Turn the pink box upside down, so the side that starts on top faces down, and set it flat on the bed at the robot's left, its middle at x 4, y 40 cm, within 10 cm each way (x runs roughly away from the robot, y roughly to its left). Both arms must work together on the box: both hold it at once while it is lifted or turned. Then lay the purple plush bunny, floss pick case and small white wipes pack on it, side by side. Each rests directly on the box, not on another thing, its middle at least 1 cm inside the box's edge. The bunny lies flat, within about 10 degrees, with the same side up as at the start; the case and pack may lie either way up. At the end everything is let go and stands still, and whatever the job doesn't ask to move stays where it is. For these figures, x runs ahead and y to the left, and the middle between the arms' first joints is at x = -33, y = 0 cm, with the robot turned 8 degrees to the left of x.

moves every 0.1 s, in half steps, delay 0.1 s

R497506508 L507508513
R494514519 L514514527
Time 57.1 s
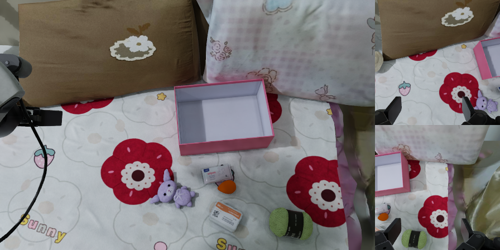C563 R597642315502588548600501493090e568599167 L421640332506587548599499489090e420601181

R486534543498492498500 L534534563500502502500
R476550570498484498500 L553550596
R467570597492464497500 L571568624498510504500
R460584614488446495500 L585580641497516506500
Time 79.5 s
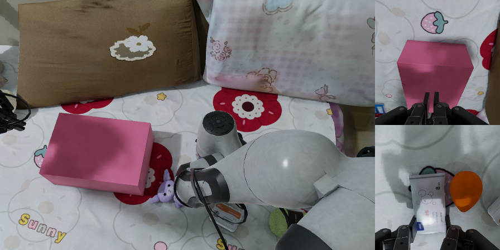C563 R511744334500600500513500401043e544589267 L387689350555584501504497600010e412577263

hold
R500496502
R500492500
R500476500
R500460500
R502442500
R504424496
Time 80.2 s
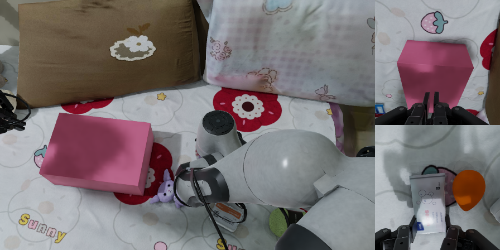C563 R511743335500600500513501401043e545589267 L387689350555584501504497600010e412577263

R507424489
R507430485
R508446481
R510462479
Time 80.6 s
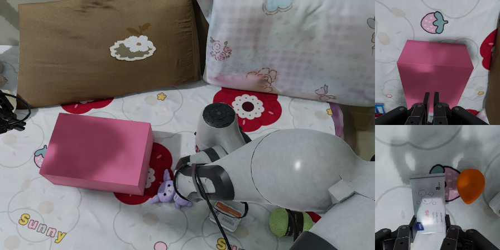C563 R510737337499600501514501401043e547586265 L387689350555584501504497600010e412577263

R512472477
R514476477
R514476477
R510476479
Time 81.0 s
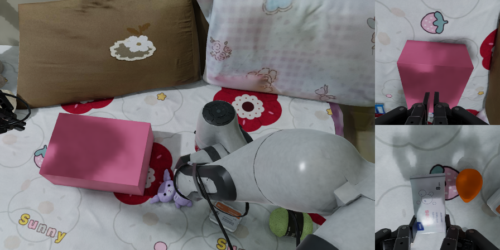C563 R510735336500600501514501401043e548585263 L387689350555584501504497600010e412577263

R509480483
R505486488
R503494494
hold
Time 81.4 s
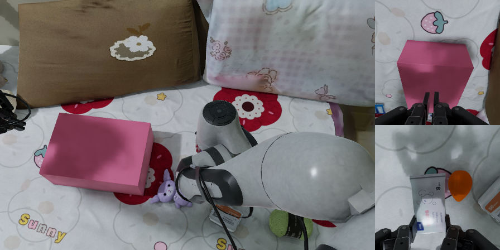C563 R511732334500600500513500401043e549583261 L387689350555584501504497600010e412577263

R500506504
R499506506
R499506506
R499506506
R499506506
R499506506
R499506506
R499506506
R495490507
R493474507
R481428508500486500490
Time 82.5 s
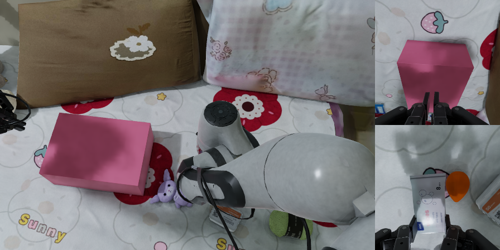C563 R511732333500600500513500401043e550583260 L387689350555584501504497600010e412577263

R468386505500474500490
R430360502498448502490
R400350499498428504490
R365378500498412504490
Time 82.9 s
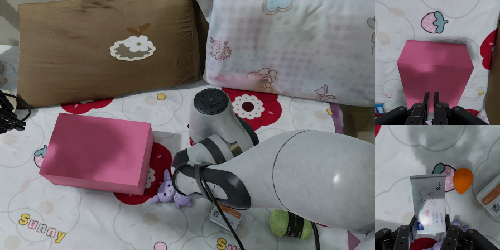C563 R506720336502600501528500404043e552580257 L387689350555584501504497600010e412577263

R346412502498406502490
R332452507498402500490
R324478512498402498490
R319498522498402498490
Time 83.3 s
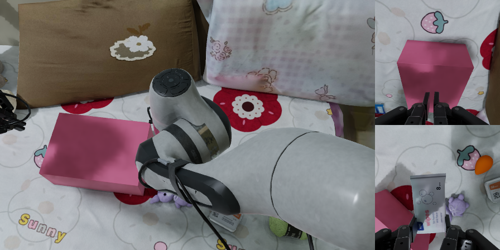C563 R484704334499600501568501426043e551580254 L387689350555584501504497600010e412577263

R316506527498402498490
R312510531498406498490
R310508529498412498490
R324512528496438498490
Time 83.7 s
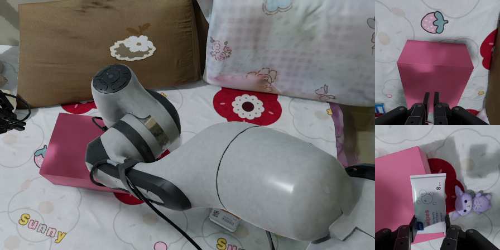C563 R459703336500600502594501466043e540588260 L387689350555584501504497600010e412577263

R338518525496462500490
R382532523496480500490
R417542520498488500490
R453546514498492500490
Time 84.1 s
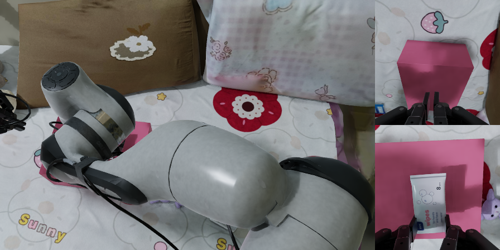C563 R438706338500600501599500483043e528600266 L387689350555584501504497600010e412577263

R475542510496494500490
R483532508496494500490
R484524505498494502490
R484516505498494504490
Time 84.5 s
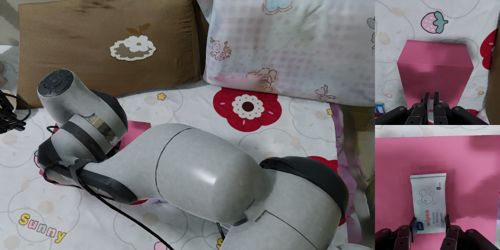C563 R435712339502600501599498484043e524606269 L387689350555584501504497600010e412577263

R484512505498494504490
R484510505498494504490
R485508507498494504490
R483506508500494504517
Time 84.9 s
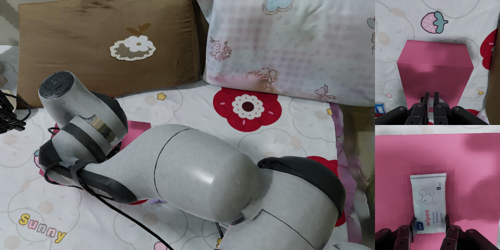C563 R436714338502600500599498484043e524606269 L387689350555584501504497600010e412577263

R483506508500494504517
R483504508501494506517
R482504506499494506513
R484504505498494504500
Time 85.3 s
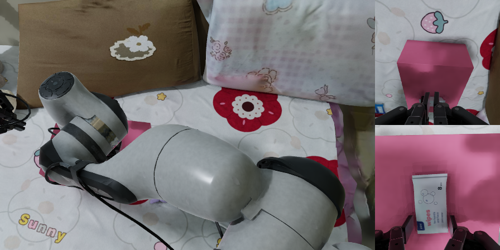C563 R435714339502600501599499485059e524607269 L387689350555584501504497600010e412577263

R488504501
R490502501
R494502497
R498500496
